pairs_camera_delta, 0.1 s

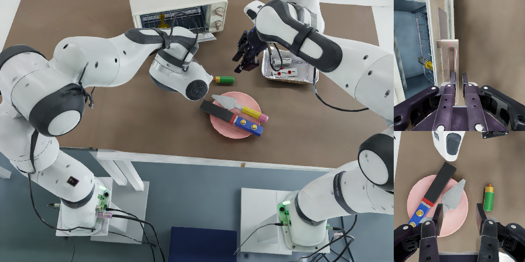R 135 -222 1064, -42 46 78, -8 -88 47, 46. L -61 -296 1216, -18 -52 84, 10 84 54, 13. Camera 1111, 2 -38 -92

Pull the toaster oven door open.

R: position x=-25 y=+0 z=+5 rotation rx=+1.5 ry=-6.1 rz=-2.2 grip=+1 | L: position x=+0 y=+6 z=+7 rotation rx=+2.8 ry=-0.6 rz=+0.3
